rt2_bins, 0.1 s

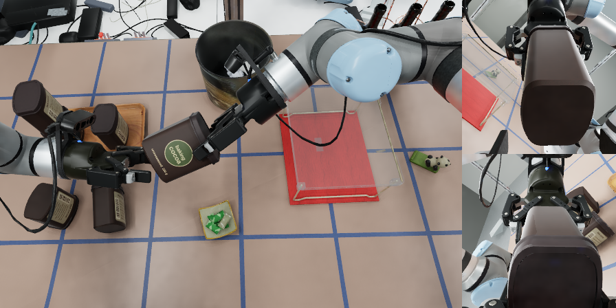R 427 73 311, -43 79 -43, 71 0 -71, 71. L 401 158 282, -10 -99 -8, -70 1 71, 87. Camera 183 1 804, 42 3 -91, -1 -100 -4

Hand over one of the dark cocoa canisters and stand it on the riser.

0 129 127 127 126 129 127 167 128 128 128 128 128 128 0
